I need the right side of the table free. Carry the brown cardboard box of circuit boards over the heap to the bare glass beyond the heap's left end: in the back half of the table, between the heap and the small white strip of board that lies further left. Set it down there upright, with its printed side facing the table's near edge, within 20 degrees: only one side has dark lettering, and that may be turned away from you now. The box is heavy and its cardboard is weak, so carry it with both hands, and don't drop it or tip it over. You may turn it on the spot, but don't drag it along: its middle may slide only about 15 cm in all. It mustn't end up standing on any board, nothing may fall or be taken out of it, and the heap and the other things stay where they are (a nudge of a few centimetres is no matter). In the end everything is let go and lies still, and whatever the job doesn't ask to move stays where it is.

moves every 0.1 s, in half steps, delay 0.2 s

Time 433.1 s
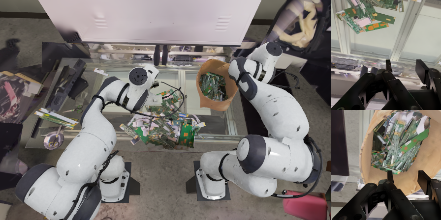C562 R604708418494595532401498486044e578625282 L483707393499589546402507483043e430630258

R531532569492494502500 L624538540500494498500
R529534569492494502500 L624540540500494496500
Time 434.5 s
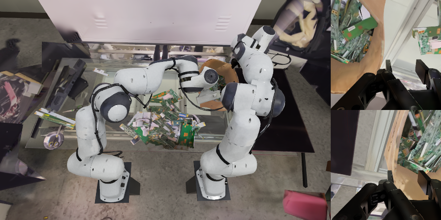C562 R622732456491598516403495475044e580643337 L556736413499590543406514470043e448652337

R504508510 L520508509
R500500504 L506498506
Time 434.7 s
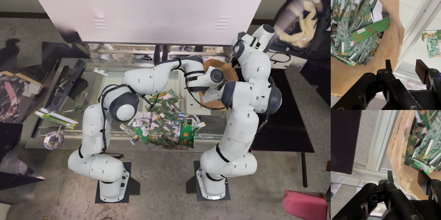C562 R623733458490598515403494475044e581645340 L560738414499590543406514469043e452656339

L498496502
hold
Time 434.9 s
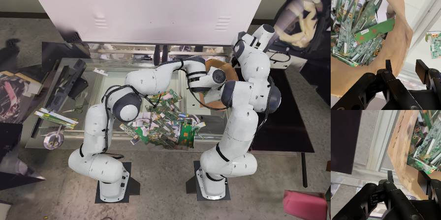C562 R623734459490598515403494475044e581645340 L561738415499590544406514469043e453656339

hold
hold
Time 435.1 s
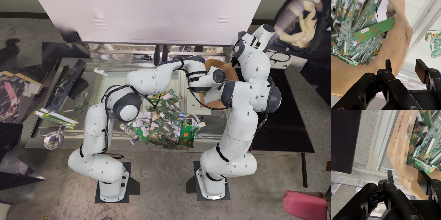C562 R623733458490598515403494475044e581645340 L560738415499590544406514469043e453656339

R498524498 L502524500
R496548498 L504548498500498500500
R498570500 L506570498
R500574502 L508574500
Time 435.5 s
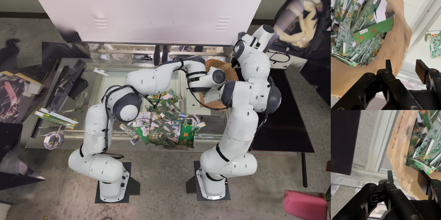C562 R622737458489598515403493475044e581646341 L560742414498590543406513468043e453657339

R500550502500498500460 L504548502500500498460
R500528502500498500460 L504528502500500498460
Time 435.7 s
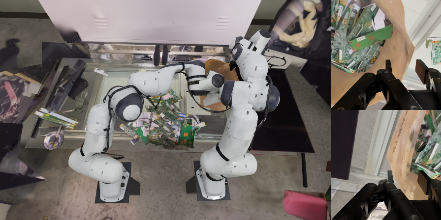C562 R622747458490598515403494475042e581648343 L561751414498590543406514468041e455660341

R500506504500500500460 L502506504502500500460
R500502504502500500470 L502502502502500500470
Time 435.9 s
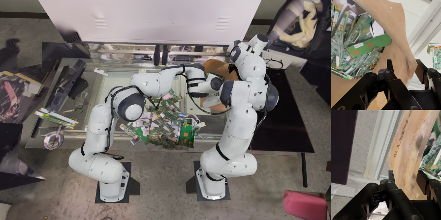C562 R622749458490598514404494474030e581648343 L561753414499590543406514468030e455661341

R502502504502500500481 L502502500500498500479
R504502504502500500490 L500500502500498500489
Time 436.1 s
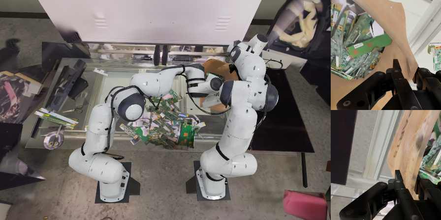C562 R622749458489598514404493474011e581648343 L561753414498590544406514468010e455661341

R504502502500500500490 L502500502500500498491
R504502502500500500490 L502500502500500498491
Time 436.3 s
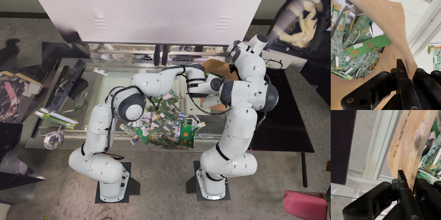C562 R622749458489598515404493474011e581648343 L561753414498590544406514468008e455661341

R504502502 L502500502500500498491
R504502502
R504490502 L502490502
R504480502 L500478502
R498460500500502500490 L492458502
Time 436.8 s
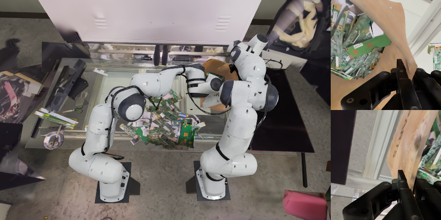C562 R622749458489598515404493474011e581648343 L561753414498590543406514468008e455661341

R490442496 L482442505502502500491
R471432487500508498490 L456434506502508502491
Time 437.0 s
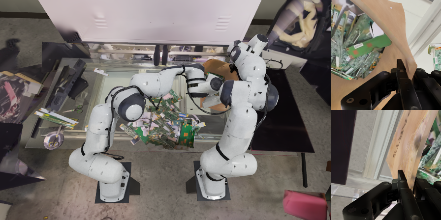C562 R622746458489598515403493475011e581647342 L561750414499590543406514468008e454659340

R457440478500512498490 L436440507500512502491
R434452469500518498490 L406452511500518500491
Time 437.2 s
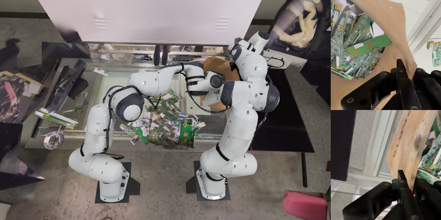C562 R620741458489598515403493477011e580645340 L558745415499590544406514470008e451656339

R420456466500520500490 L391458513500520498491
R406466459500522500490 L375468516500524498491
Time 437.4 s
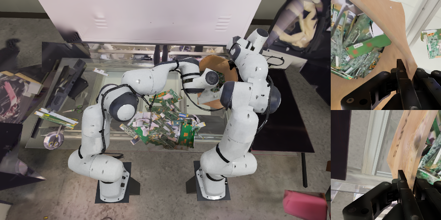C562 R612736454491598516401493485010e577640334 L547740417502590543403513477008e442648335

R402472457500524500490 L371474518500524498491
R400482457502526498490 L371486522502526498491
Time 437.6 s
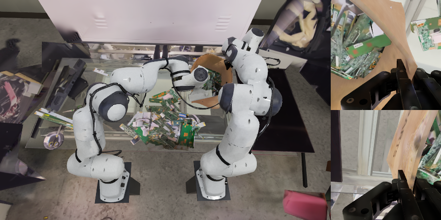C562 R604734452492598516401493491011e575637330 L537738418505590543402514483008e436643332

R400488459500524498490 L375492524502526498491
R398492459500524500490 L377492526500526500491
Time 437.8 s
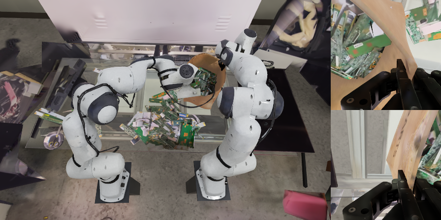C562 R594732448493598517400493500011e573634324 L524737421510590542401514493008e429638327

R398490461500524500490 L379490526500526500491
R396488463502526498490 L381490530502526498491
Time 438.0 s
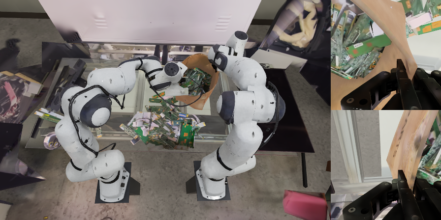C562 R583733444495598517401493509011e571632319 L511737423513590541401514502008e423634322

R394488465502524498490 L383492532502526498491
R394492465502526500490 L386492534500526500491
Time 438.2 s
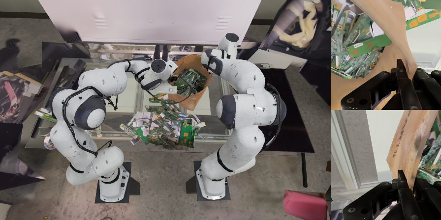C562 R572732440497598517402494518011e569630315 L498736426517590540402514511008e419633318

R394490467502524500490 L390490535500526500491
R394486469502524498490 L392492537500526498491
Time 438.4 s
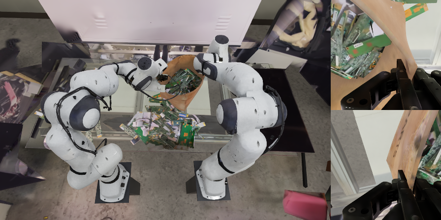C562 R560733436498598517404493527011e568629312 L485736430520590538403513520008e414632317

R390488471500524498490 L392494539500526498491
R388488471500526498490 L392494541500526498491
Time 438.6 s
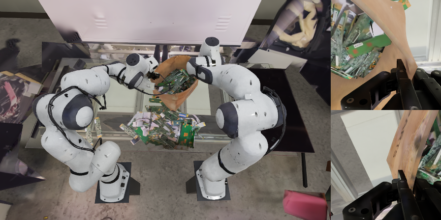C562 R546733432500598518408494538011e566628310 L471736434525590535406514531008e404634317

R389486475502526500490 L396490543500526498491
R387486478502526500490 L396490545502524498491
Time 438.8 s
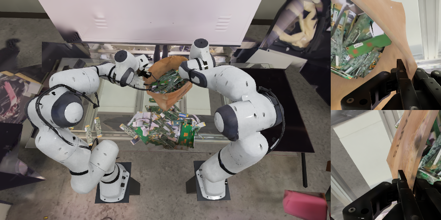C562 R534733429502598517412494547011e564628310 L460737438529590533409514540008e394637318

R385488480500524500490 L396490547500524500491
R383488482500524498490 L398492547500526500491
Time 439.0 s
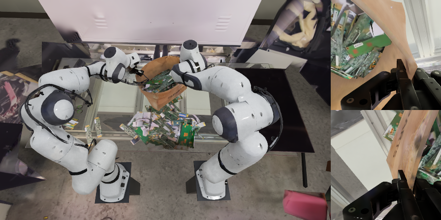C562 R525733427503598518415493553011e562629311 L451736442531590531412515546008e388640319

R381486484500526498490 L400490551500526500491
R379486486502524498490 L402492551502526500491
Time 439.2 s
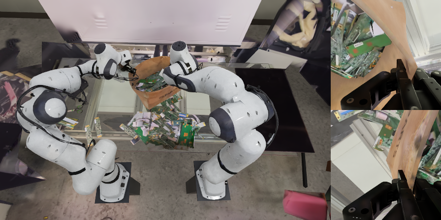C562 R512733425505599516420494560011e558630312 L440737446534590527417515554008e381645321

R379488486502524498490 L402492551502526500491
R377486490502526498490 L404490553500526500491
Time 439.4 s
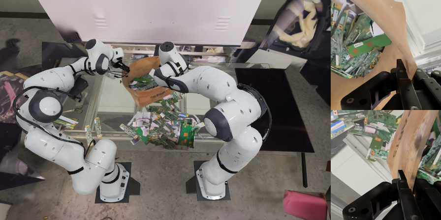C562 R500733423506598516426494567011e554632315 L430737450536590524422515561008e375650323

R375486490500526498490 L407490555500526500491
R374492494500524498490 L407496555500524500491
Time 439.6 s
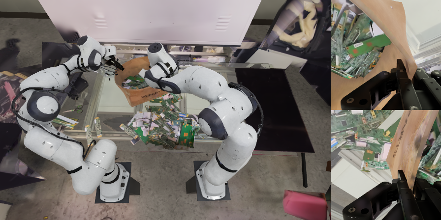C562 R483733421508598515435494575011e547636319 L417737456539590520430515570008e371657327

R374498496502524498490 L409502555500524500491
R380508498502524498490 L415514554500524500491
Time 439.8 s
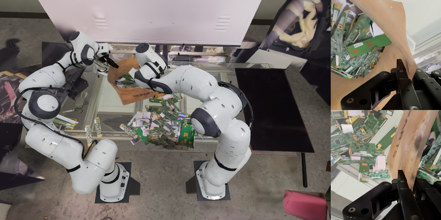C562 R473734420509598515440494580011e542639322 L410737460540590517435515574008e370661330

R386514500502522498490 L422520552500524500491
R406520501500518498490 L438526543500518500491
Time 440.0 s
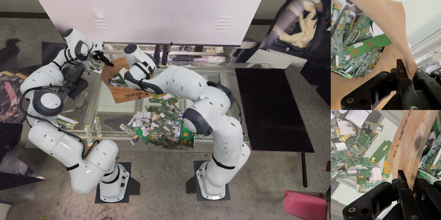C562 R460736419511598514447494585011e534645326 L400740464542590514442515580008e370668336

R420522500500516498490 L448528537500514500491
R444520499500510500490 L463524526502510500491
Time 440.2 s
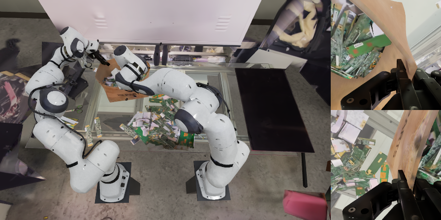C562 R450740420512598513453494588011e527653329 L393744469542590510448515584008e371675342

R460516500502508500490 L475520521502508500491
R480510499 L489514513
